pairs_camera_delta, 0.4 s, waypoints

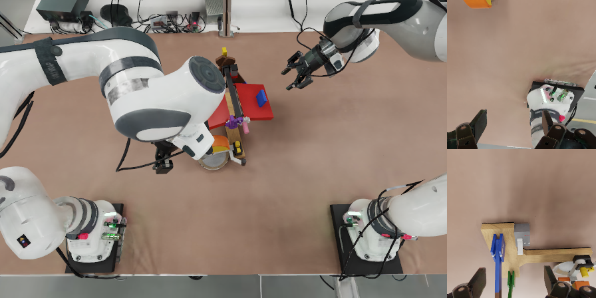R 257 -282 915, -62 39 68, 20 92 -34, 70. L -190 18 617, -48 37 80, 19 93 -32, 69. Camera 934, -1 -35 -94

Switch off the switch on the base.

R: position x=+0 y=+0 z=+0 rotation rx=+0.0 ry=+0.0 rz=-0.1 grip=+1 | L: position x=-9 y=+2 z=+4 rotation rx=-0.4 ry=+0.0 rz=-0.9 grip=+1
